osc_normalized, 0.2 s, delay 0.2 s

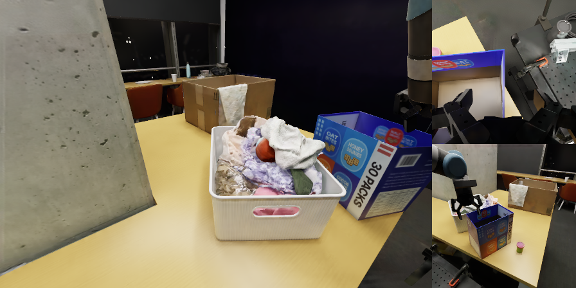R 454 -146 254, -29 -38 -88, -80 60 1, 85. Camera 520 431 425, 66 -59 -47, -68 -74 -2

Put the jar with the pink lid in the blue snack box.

[0.000, 0.000, -0.007, 0.000, 0.000, 0.000, -1.00]
